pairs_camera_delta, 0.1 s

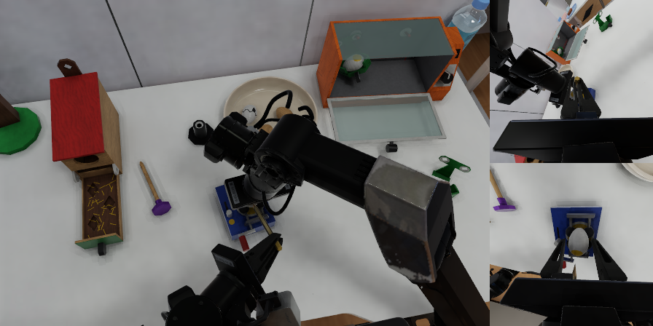R 11 63 647, -17 33 93, 94 -24 25, 50. L 42 116 504, 63 -57 52, 40 82 41, 6. Camera 673, 0 -45 -89

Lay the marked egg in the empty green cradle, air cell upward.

R: position x=+0 y=+0 z=-2 rotation rx=+0.1 ry=-0.2 rz=+0.1 grip=-6 | L: position x=+0 y=+0 z=+0 rotation rx=-0.1 ry=+0.0 rz=+0.0 grip=-6
